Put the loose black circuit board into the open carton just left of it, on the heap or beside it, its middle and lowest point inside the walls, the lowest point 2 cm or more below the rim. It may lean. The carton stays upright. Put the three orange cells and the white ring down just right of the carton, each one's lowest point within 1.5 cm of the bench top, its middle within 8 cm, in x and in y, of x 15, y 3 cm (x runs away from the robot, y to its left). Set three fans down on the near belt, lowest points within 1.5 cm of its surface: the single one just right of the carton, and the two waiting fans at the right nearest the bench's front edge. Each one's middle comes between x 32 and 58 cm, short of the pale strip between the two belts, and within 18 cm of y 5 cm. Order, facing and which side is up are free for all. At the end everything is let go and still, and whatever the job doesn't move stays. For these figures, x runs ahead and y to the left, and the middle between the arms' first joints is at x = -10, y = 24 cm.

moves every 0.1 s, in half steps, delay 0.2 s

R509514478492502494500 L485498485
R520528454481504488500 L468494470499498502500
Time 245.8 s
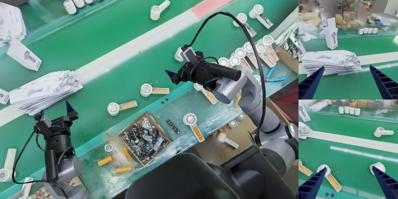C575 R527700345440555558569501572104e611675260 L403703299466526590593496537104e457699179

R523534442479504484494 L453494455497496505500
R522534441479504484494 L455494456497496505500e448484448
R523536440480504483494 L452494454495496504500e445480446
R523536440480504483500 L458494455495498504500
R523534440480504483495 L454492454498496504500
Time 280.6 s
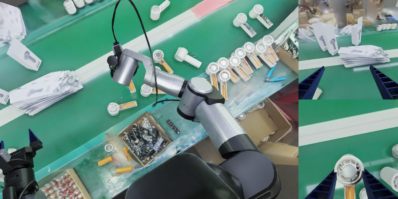C575 R471734351483589543593500536052e537660291 L372698268457528586590506543104e438687154

R501542498
R504530502
R504524502
R504520502
R502518501
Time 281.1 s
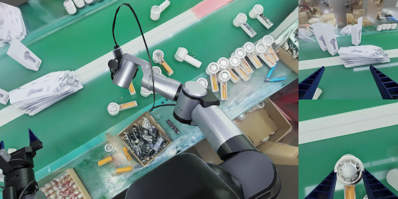C575 R470741351483588543593500536052e534661289 L372698268457528586590506543104e438687154

R502516501
R502516501
R502514501
R502514501
R501510503
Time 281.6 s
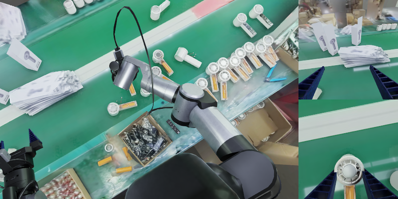C575 R471745351483589543593500536052e532662287 L372698268457528586590506543104e438687154

R502504501500498500526
R501500503502500501526
R502502501500500500522
R503504499500500500505
hold
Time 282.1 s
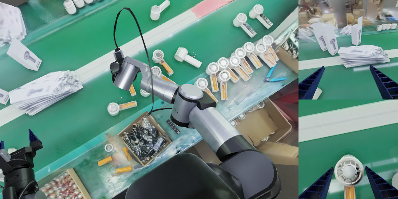C575 R471746351483588544593500536076e532662287 L372698268457528586590506543104e438687154

hold
R504502502
R504502502
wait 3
R502474501
R503446499
R493438483497488496500
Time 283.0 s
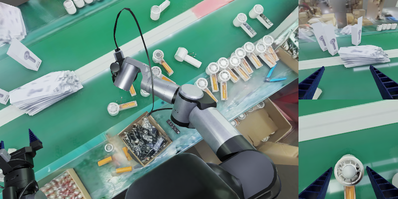C575 R471745351483588544593500536077e533662288 L372698268457528586590506543104e438687154

R487446464495478493500
R483466450495470493500
R482484443494464490500
R488498437493464487500
R489496440494464490500
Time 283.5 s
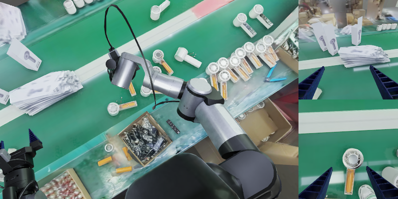C575 R469734341481592535582495557077e538661291 L372698268457528586590506543104e438687154

R489496440495462493495
R489498440495462493495
R488496437493462492500
R489496440495462493500
R488494442497462494500
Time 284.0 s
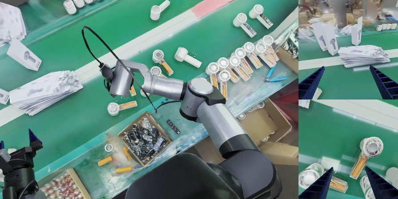C575 R466734326478595524560493580073e540662292 L372698268457528586590506543104e438687154

R489496440496462495500
R490496438495462497500
R491498439495462497500
R491498439495462497494
R490496438496462498494
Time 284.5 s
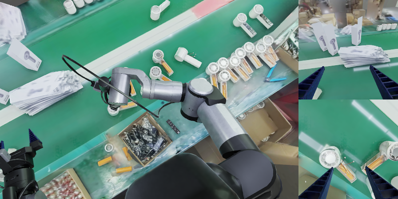C575 R463733311475596512528495596073e540662292 L372698268457528586590506543104e438687154

R488496437497462501500
R488498437496460500500
R490498438496460500500
R488494437496462503500
R488494437497462505500
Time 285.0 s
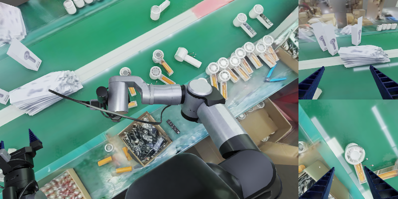C575 R461732295474597500492498600067e540663291 L372698268457528586590506543104e438687154

R489496435497462505500
R489498435497462505495
R488496437496462507495
R490496438495462509495
R488496437497462510500
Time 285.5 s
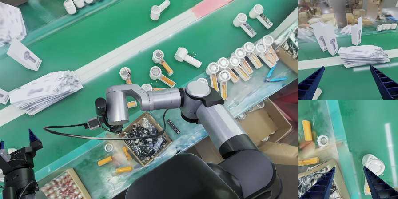C575 R458731278471595486455499589062e539665290 L372698268457528586590506543104e438687154

R489500440498466508500
R491502448498472508500
R495502459499476506500
R498502474498486504500
R496506482498492504500
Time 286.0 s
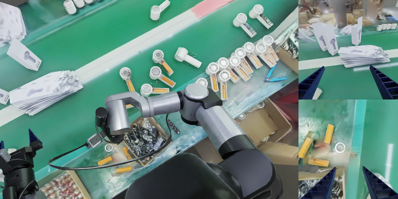C575 R456731267469593478434496575061e539666289 L372698268457528586590506543104e438687154

R496512482499494502500
R498512483499494502500
R498510486499494502500
R499510488499494502500
R498508487
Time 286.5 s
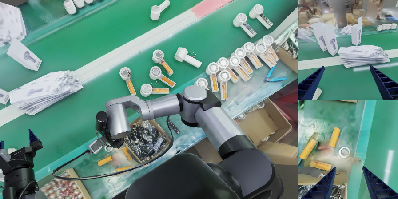C575 R455733263469592475430496571061e539667288 L372698268457528586590506543104e438687154

R497508489499496502500
R497508489e496494503
R499506493e497492505
hold
hold
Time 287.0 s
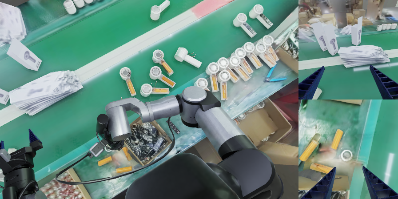C575 R454735260469591474428495569061e538668287 L372698268457528586590506543104e438687154

hold
R497520494499498497500
R493544487497496496500
R491558482496498495500
R493562483496500495500
R492560485
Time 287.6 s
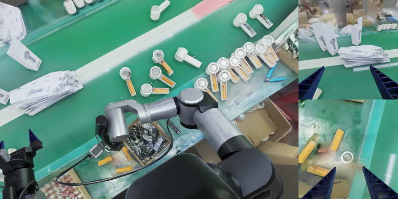C575 R453742258471591472427498568061e536669285 L372698268457528586590506543104e438687154

R495558488499500497500
R497544492
R498530495e488498494
R499514497498500499460e493492501
R499504502500498500460
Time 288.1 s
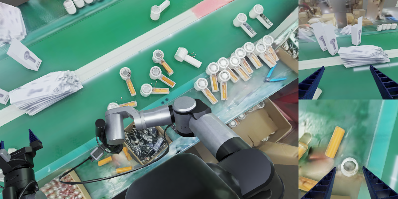C575 R451755256472591470427500568061e533673279 L372698268457528586590506543104e438687154

R497500501500498500460
R498500499500500500463
R499500497500500500463
R501500498500500500463
R501478498
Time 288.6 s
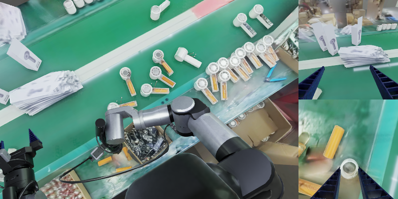C575 R451755256472591470427500568038e532671281 L372698268457528586590506543104e438687154

R503456499
R508436506500504500490
R515430510501506498490
R521428511501508498490
R525430513501510498490
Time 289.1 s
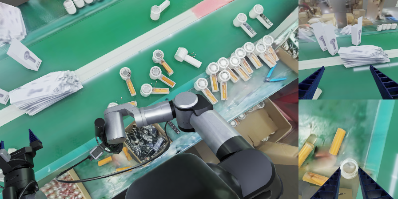C575 R454745257473592471429501570038e535668284 L372698268457528586590506543104e438687154

R526434516503510499490
R525434513503510499490
R515460506
R502486501
hold
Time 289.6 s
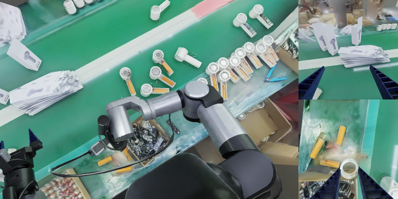C575 R460730261472593475436501576038e541664291 L372698268457528586590506543104e438687154

hold
R523498512501510498490
R547498527502522496490
R559500533502526496490
R558500531502524496490
R560500532502524496490
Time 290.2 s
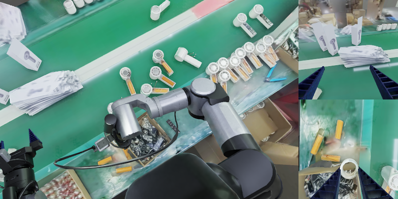C575 R469730266471594481448502586038e549663294 L372698268457528586590506543104e438687154

R560498532501526498490
R560498532503526499490
R560498532503526499490
R561500530501526498490
R560500532503526499490
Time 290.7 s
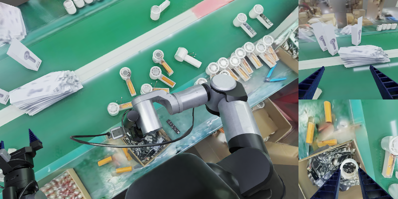C575 R485730275469595490471501596038e566663296 L372698268457528586590506543104e438687154

R560498532502526501490e571504490
R560498532501528503490e573502486
R562500532501528503490
R560500532501526503490
R559498533501526503490
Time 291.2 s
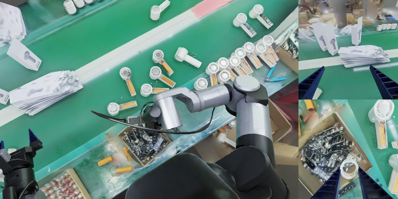C575 R500730283468595498494499600038e582662294 L372698268457528586590506543104e438687154

R559498533501528503490
R559500533501528503490
R560502532501526503490
R559508533502526505490
R558514532502526505490
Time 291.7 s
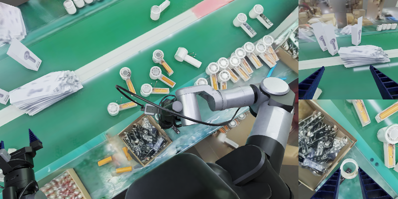C575 R517730293466594509521499598038e601655288 L372698268457528586590506543104e438687154

R556528527500524504490
R551536527500522504490
R545550521499518502490e532510465
R535556519501514503490e521522468
R519536508499508502490
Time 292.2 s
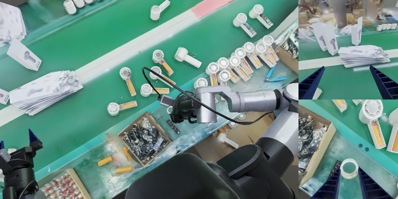C575 R529738300465592516539499592038e611651282 L372698268457528586590506543104e438687154

R517532507500506500490
R514538507499506502490
R519540503497506501490
R512526504
R506522501500502500490
